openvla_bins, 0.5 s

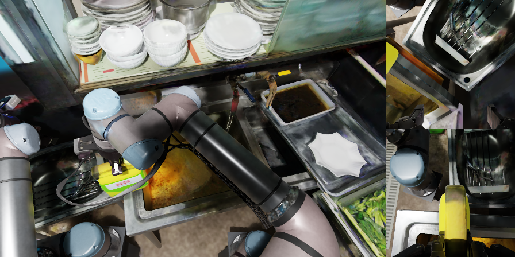R -245 121 721, -17 57 81, -31 -81 50, 30. L -494 23 759, 30 18 94, -85 -39 35, 87. Camera 1087, 3 -55 -83

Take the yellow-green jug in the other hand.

128 128 128 128 128 128 0 127 127 128 127 128 126 254
